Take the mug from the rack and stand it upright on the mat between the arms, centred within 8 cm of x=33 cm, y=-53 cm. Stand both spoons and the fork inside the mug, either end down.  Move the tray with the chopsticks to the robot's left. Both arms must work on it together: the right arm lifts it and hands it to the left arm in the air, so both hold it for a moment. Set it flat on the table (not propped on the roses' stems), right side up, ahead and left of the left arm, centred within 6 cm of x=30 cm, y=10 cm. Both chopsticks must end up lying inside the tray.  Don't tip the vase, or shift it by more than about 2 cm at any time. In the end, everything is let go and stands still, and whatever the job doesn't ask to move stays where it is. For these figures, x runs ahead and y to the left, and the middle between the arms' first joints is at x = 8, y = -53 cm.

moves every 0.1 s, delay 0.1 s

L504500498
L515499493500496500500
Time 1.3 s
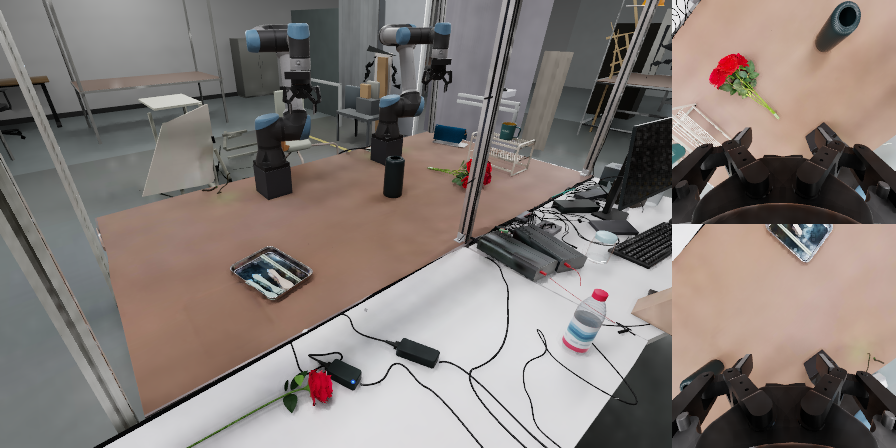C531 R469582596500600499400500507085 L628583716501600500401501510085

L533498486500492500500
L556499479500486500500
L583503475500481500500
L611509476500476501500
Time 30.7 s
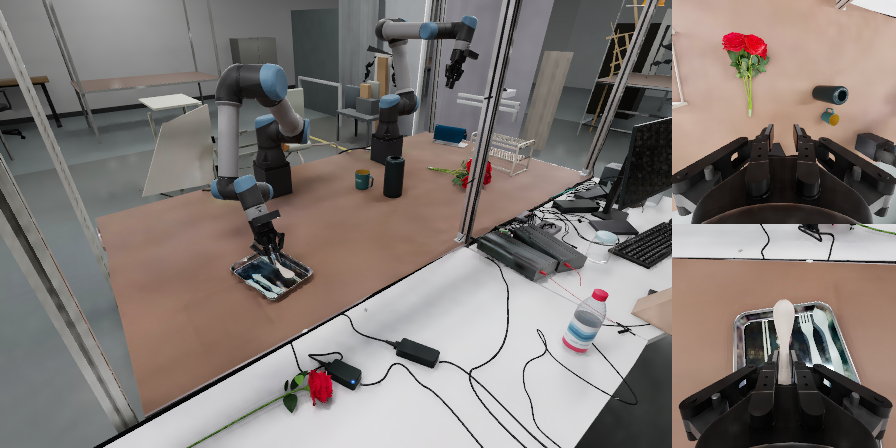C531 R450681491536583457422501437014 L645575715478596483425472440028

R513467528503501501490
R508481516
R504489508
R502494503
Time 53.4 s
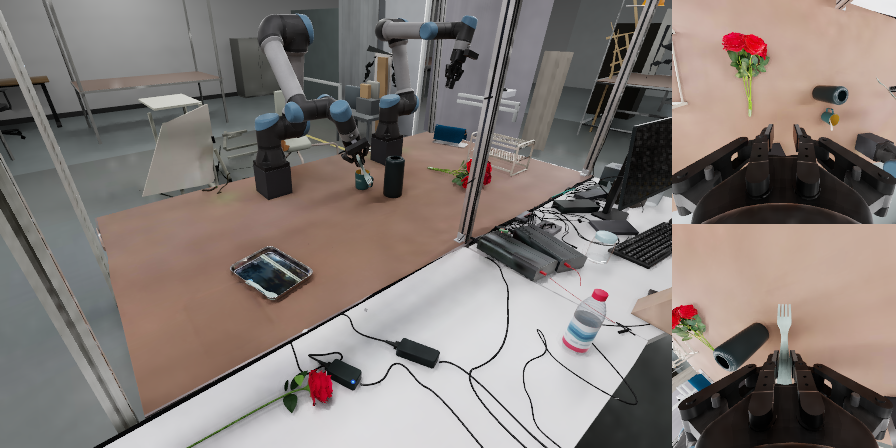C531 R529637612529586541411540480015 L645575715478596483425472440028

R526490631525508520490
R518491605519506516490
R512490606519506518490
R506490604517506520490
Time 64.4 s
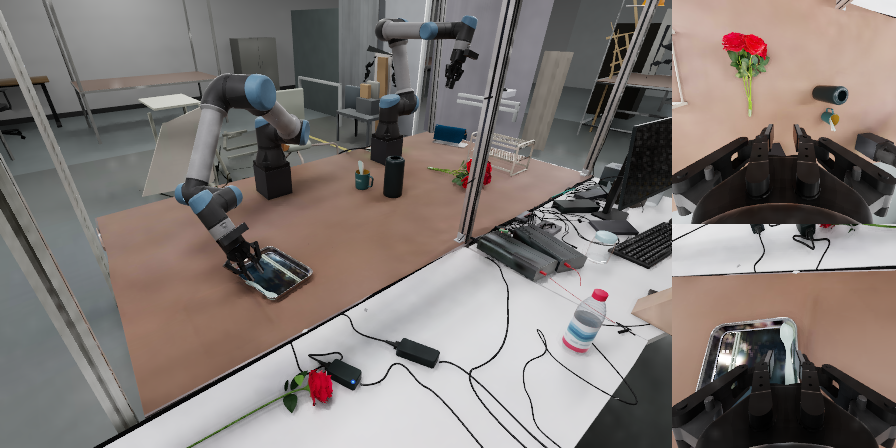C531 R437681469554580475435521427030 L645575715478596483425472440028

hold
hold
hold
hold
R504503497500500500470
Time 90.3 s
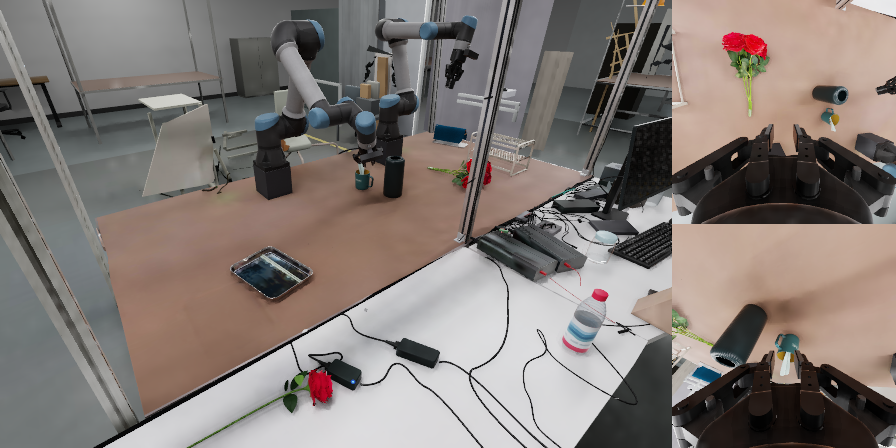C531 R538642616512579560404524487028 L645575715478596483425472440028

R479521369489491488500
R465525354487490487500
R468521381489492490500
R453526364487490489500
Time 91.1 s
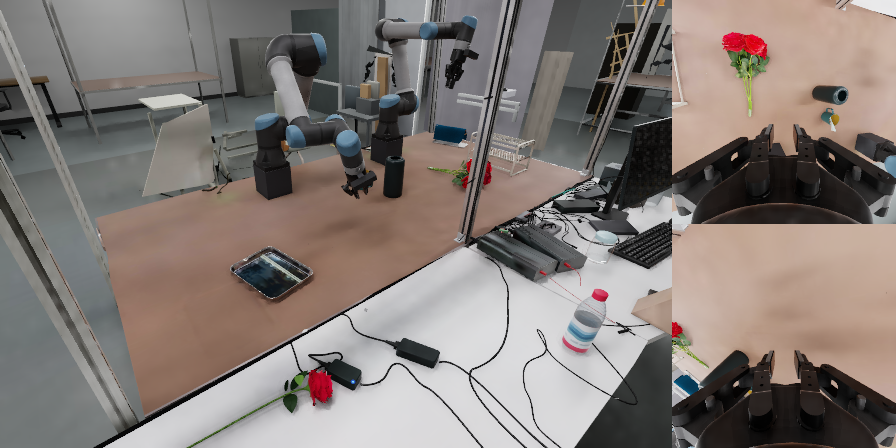C531 R525651555520586546413538468028 L645575715478596483425472440028

R448522417492493495500
R426528397489490495500
R405533384487489494500
R419528405490490496500
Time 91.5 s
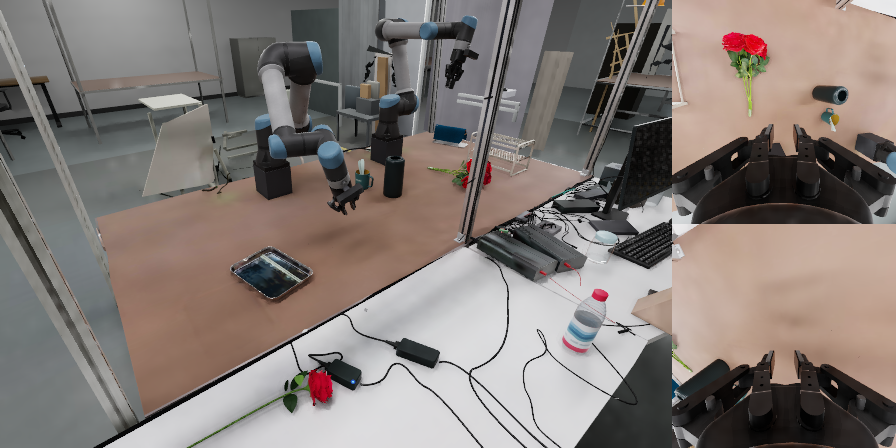C531 R511656531522589540418539459028 L645575715478596483425472440028

R400533397489489496500
R424525426492492497500
R406530420491491497500
R389534417490489498500
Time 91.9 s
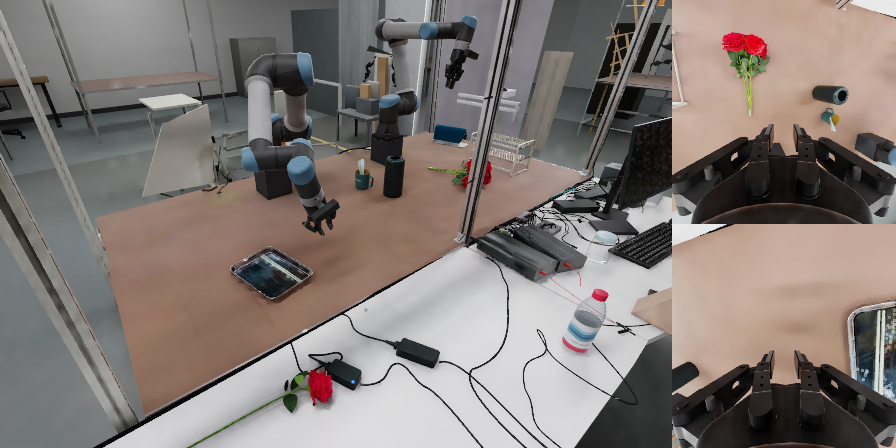C531 R491663507522592533423538448028 L645575715478596483425472440028

R408528435492491498500
R395531434491490499500
R389532439491490499500
R411527454494492500500
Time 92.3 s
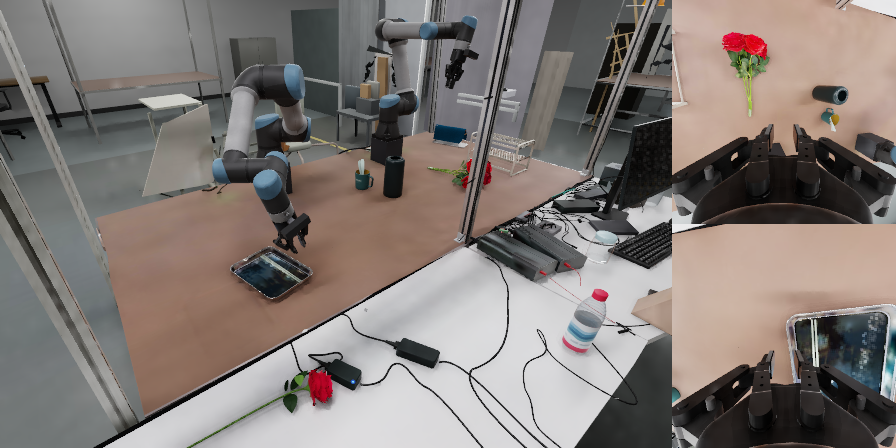C531 R467669488522594528428534439028 L645575715478596483425472440028

R406528456494492500500
R408527462494492500500
R411526466495493500500
R420524473495494500500
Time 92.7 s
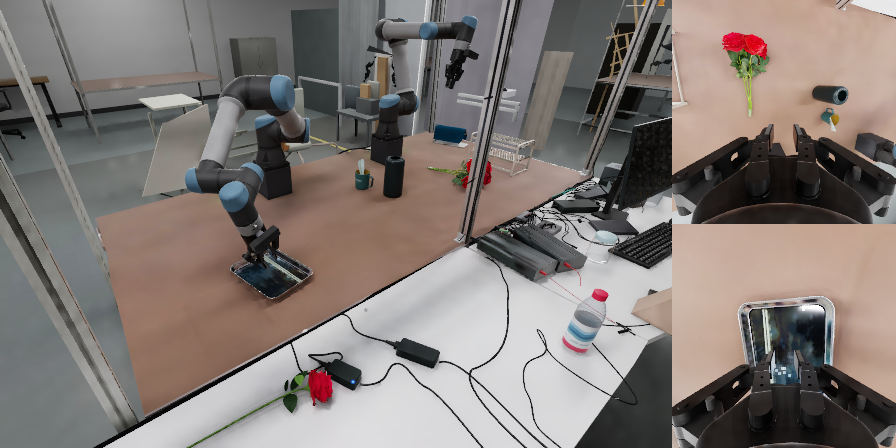C531 R445675476520595523433531432028 L645575715478596483425472440028

R438519481497495501500
R459515489498497500500
R476511494
R488508498
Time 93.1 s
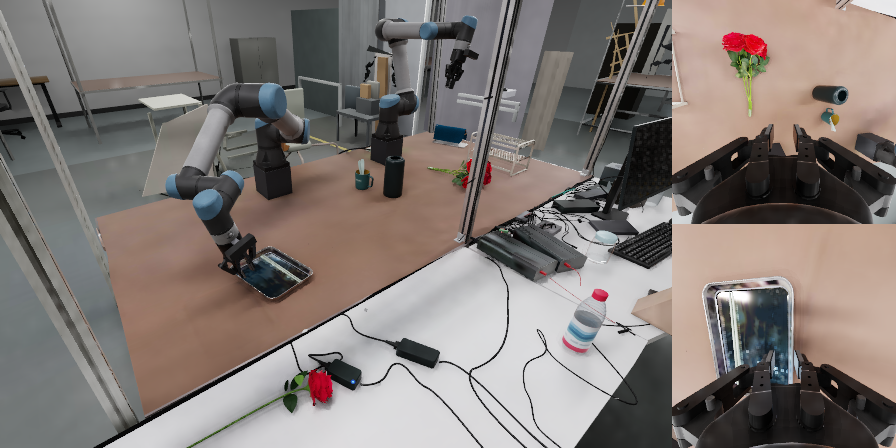C531 R429679470519596521436528429028 L645575715478596483425472440028

R494506499
R497505500
R499505501
R500504501
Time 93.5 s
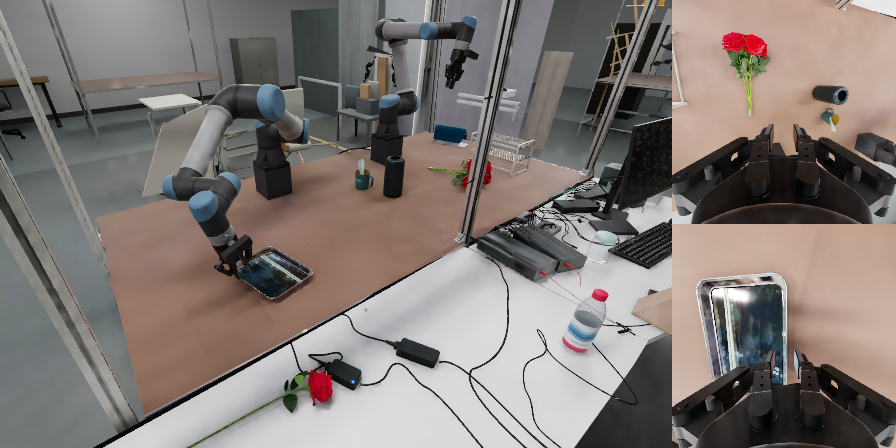C531 R427679470519596520436528428028 L645575715478596483425472440028

R500503501
R500502501
hold
hold
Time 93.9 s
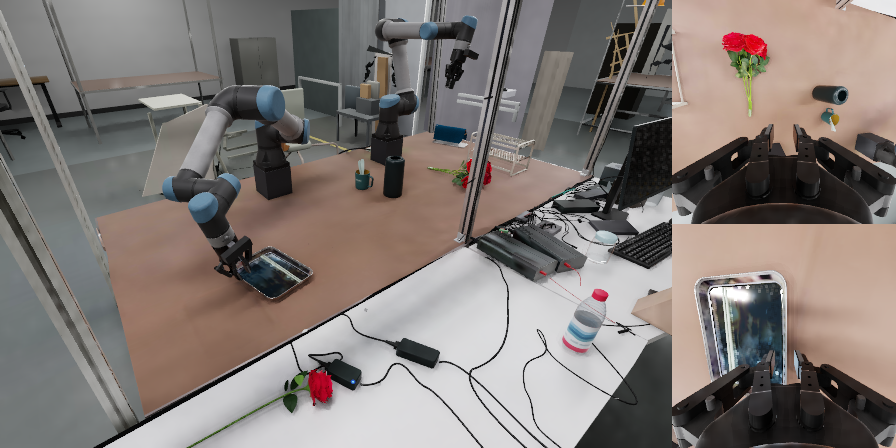C531 R427680470519596521436528428028 L645575715478596483425472440028

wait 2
R503512502
R507535505
R509547508
R509542507
R507531506
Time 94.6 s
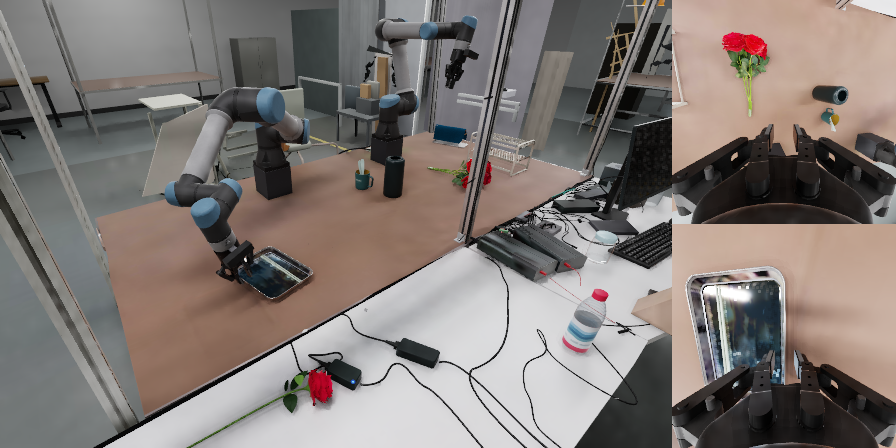C531 R427686471519596521436528428028 L645575715478596483425472440028

R505518504
R504509502
R503505502
R503503501
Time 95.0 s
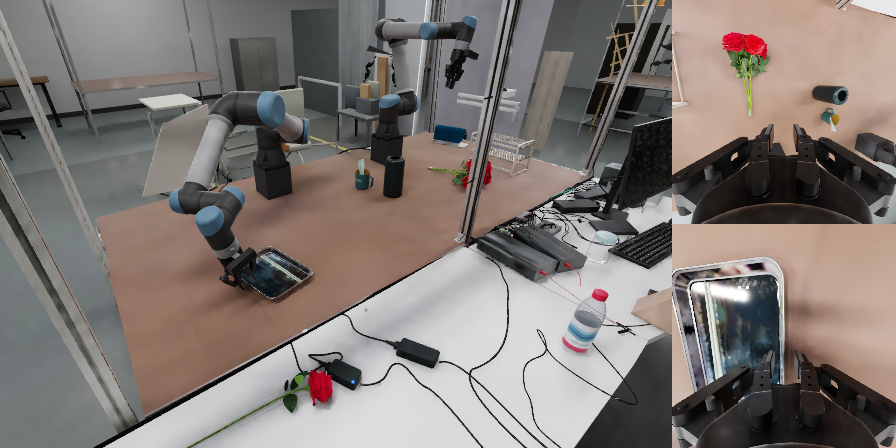C531 R428692472519596521436528428028 L645575715478596483425472440028

R503502501
R502501501
hold
hold
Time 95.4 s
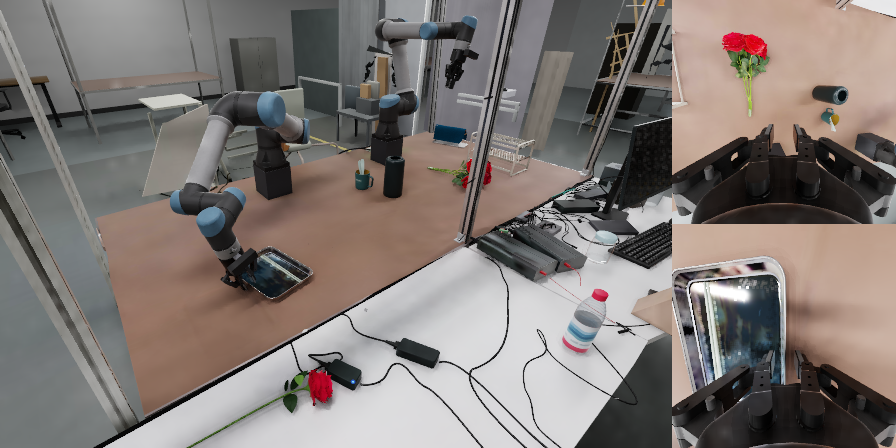C531 R429692472519596521436528428028 L645575715478596483425472440028

hold
hold
hold
R499498499500500501472
R499498499500500501472
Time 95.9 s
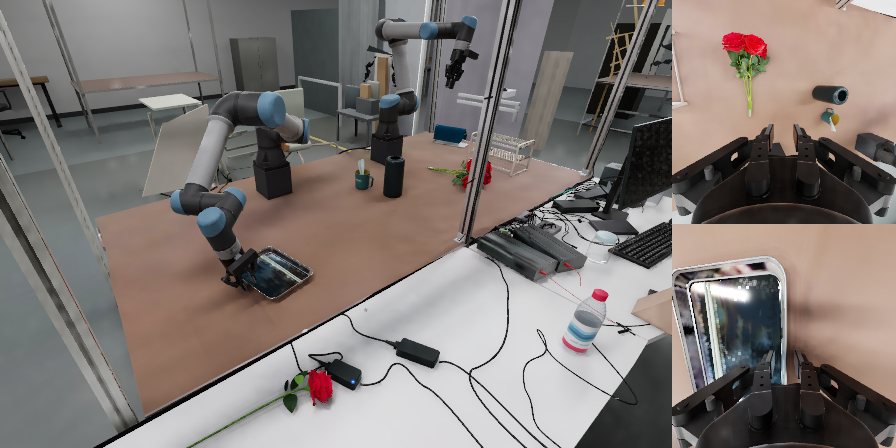C531 R429693472519596521436528428028 L645575715478596483425472440028

R499498499500500501472
R500498499
R500498499500500500485
hold
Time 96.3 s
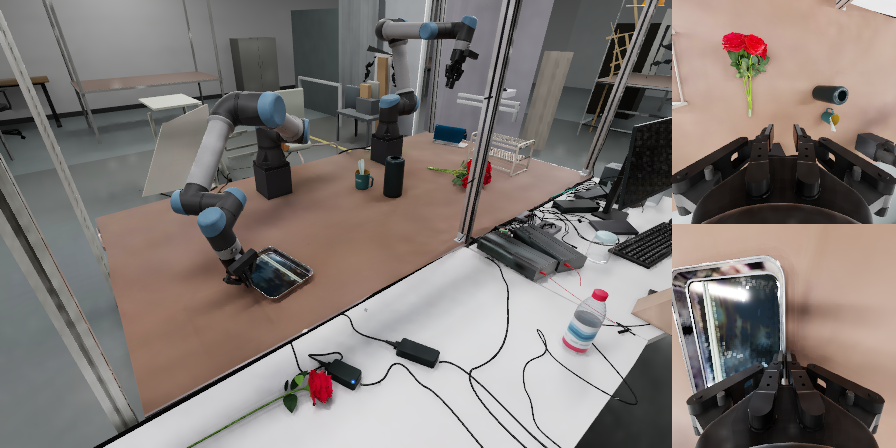C531 R429693472518596521436528428003 L645575715478596483425472440028

hold
hold
R500487500
R500475500
R509456511
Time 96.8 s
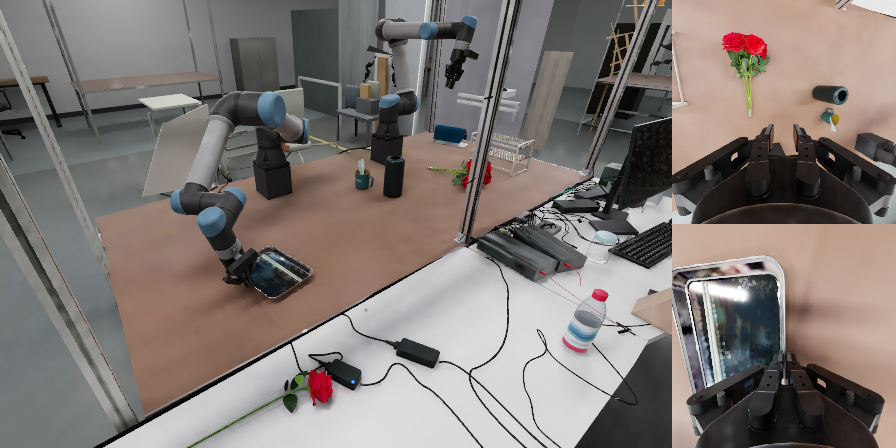C531 R429692472518596521436528428003 L645575715478596483425472440028

R518441521
R530434535
R539431545
R533447539
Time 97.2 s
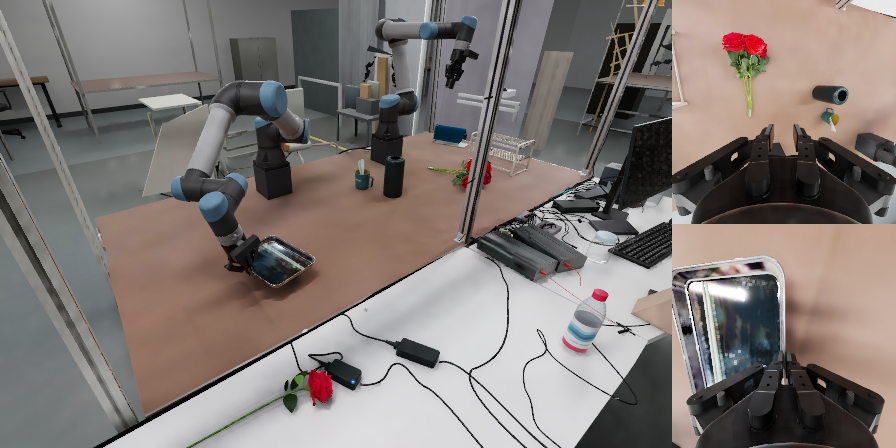C531 R432680476518596521436528428003 L645575715478596483425472440028

R536448543
R538448546
R543443551
R535454541
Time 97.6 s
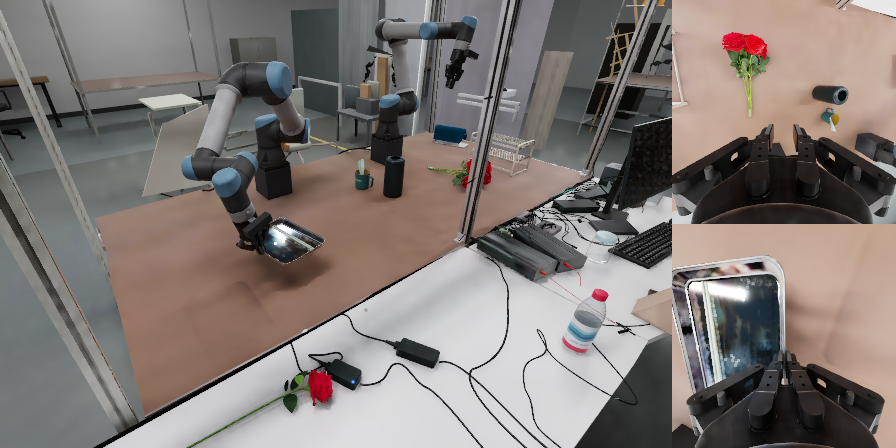C531 R441667487518596521436528428003 L645575715478596483425472440028

R537452543
R539449546
R543444551
R534455541
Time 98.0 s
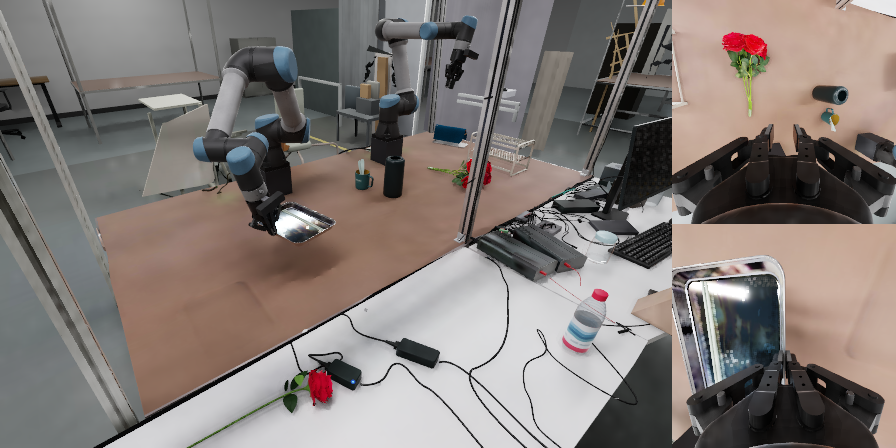C531 R450655497518596521436528428003 L645575715478596483425472440028

R536452544
R538450547
R531460538
R523471528
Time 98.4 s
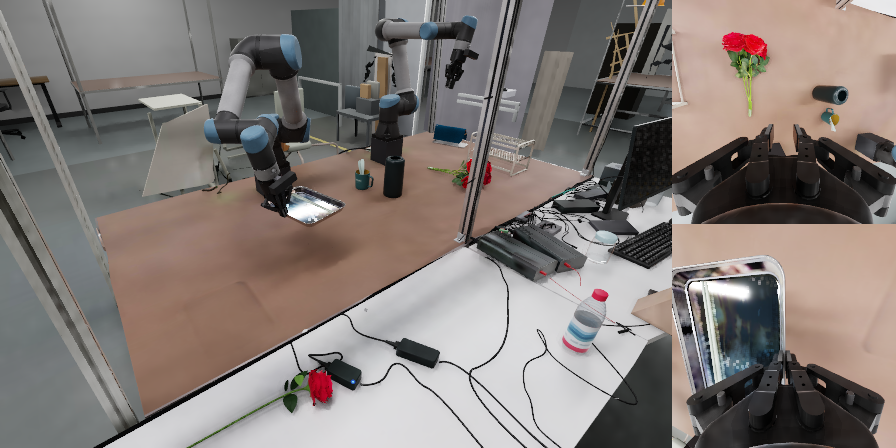C531 R459643508518596521436528428003 L645575715478596483425472440028

R513483517
R507491509
R503497504
hold
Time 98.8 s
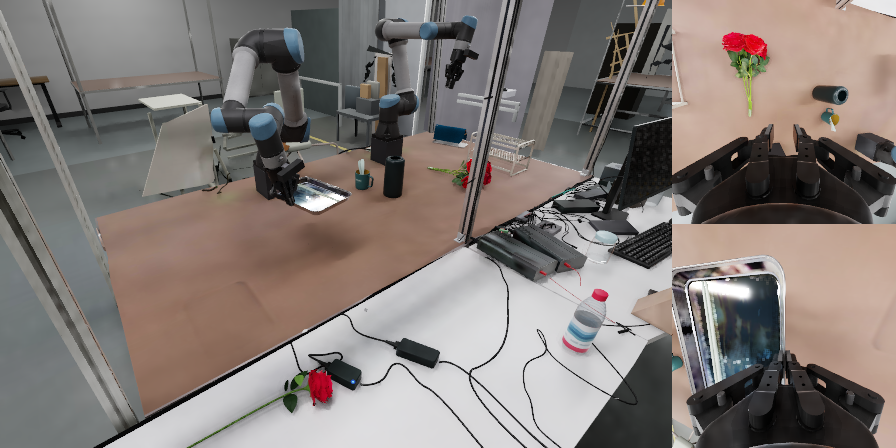C531 R463637514518596521436528428003 L645575715478596483425472440028

R498502498
R497503497
R497503497
R497503497
R498503497
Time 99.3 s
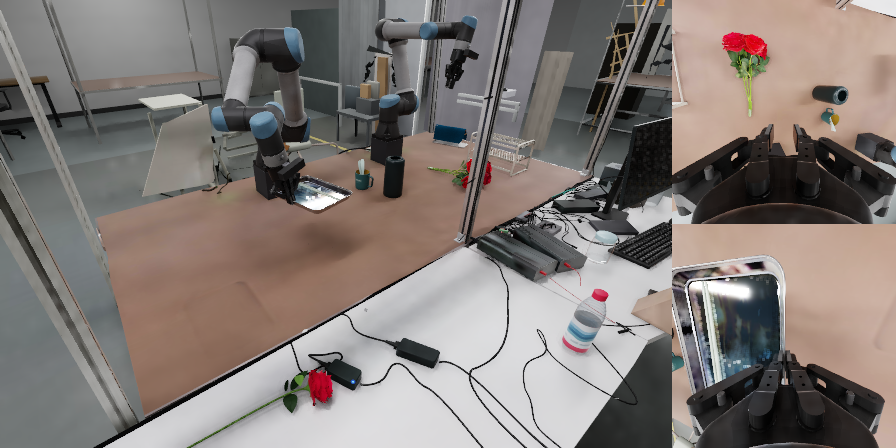C531 R463637514519596521436528428003 L645575715478596483425472440028

R499503498
R499502499
hold
hold
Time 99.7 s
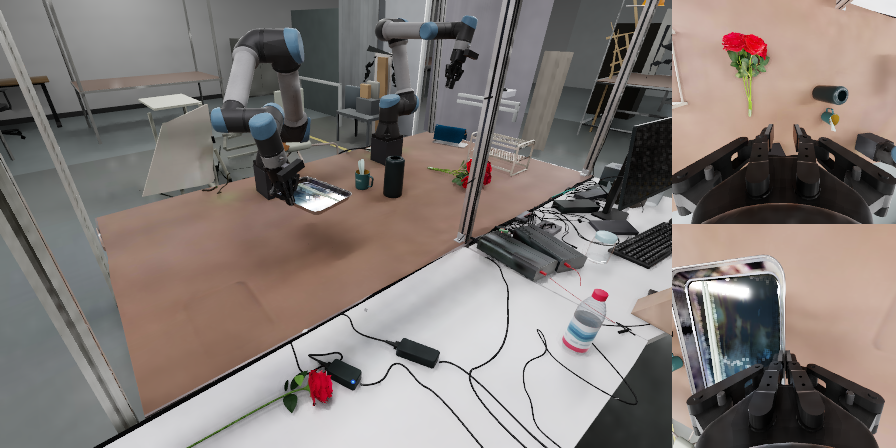C531 R463637514519596521436528428003 L645575715478596483425472440028

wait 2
R505499501
R517499503500501501497
R536498507
R560497513499502502497
R586496521498502503497
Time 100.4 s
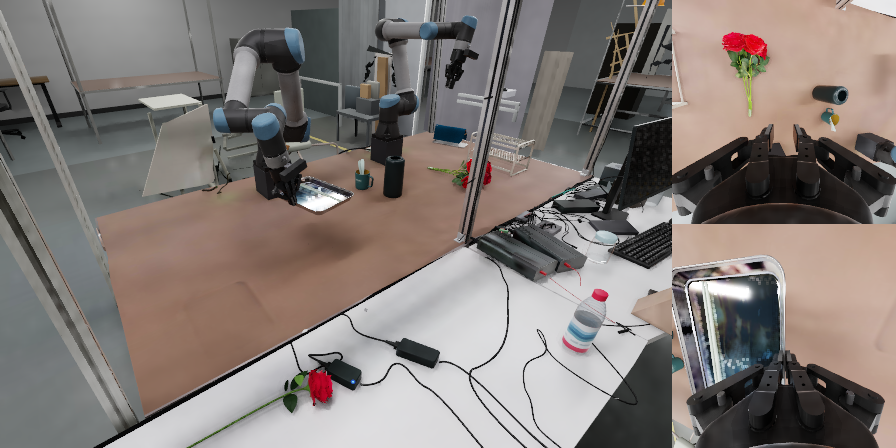C531 R466637514518596521436528429003 L645575715478596483425472440028

R610495531498503504497
R632494545497503504497
R607494539498502503497
R619493552497503503497
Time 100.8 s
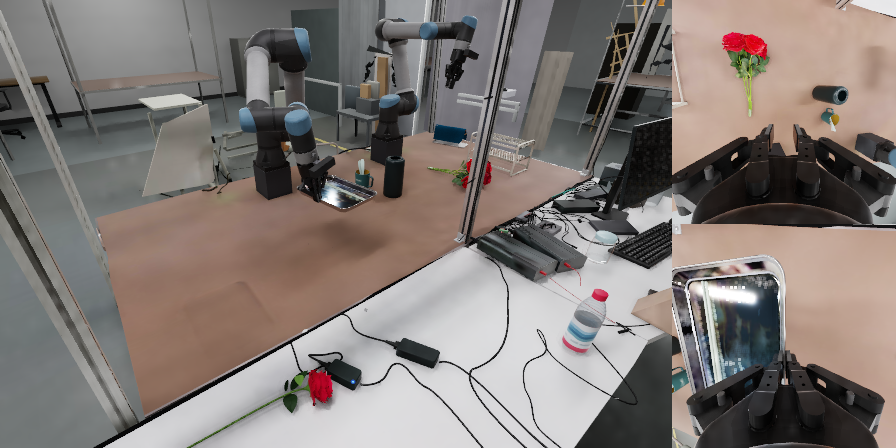C531 R490637521516597519433525430003 L645575715478596483425472440028

R630492568497503502497
R606492558498503501497
R621491577497503501497
R589492561
